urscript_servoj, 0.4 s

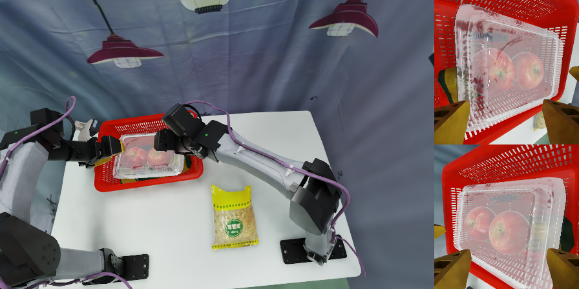R joints 49 115 100 -35 -7 54, 340 106 161, 33 55 -77, 5 -82 -57, 69. L joints 13 95 77 -66 37 3, 328 284 158, 22 -56 -80, 7 -81 59, 69. Camera 32 -19 803, 42 -3 -91, -9 -100 -1
servoj([0.8465, 2.0156, 1.7430, -0.6085, -0.1189, 0.9496]) # right
rq_move(65) # right
servoj([0.2266, 1.6495, 1.3465, -1.1585, 0.6407, 0.0526]) # left
rq_move(66) # left

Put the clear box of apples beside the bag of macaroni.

servoj([0.9008, 2.0280, 1.7644, -0.6896, 0.0853, 0.9881]) # right
rq_move(0) # right
servoj([0.1884, 1.6408, 1.3465, -1.1042, 0.4973, 0.0782]) # left
rq_move(0) # left
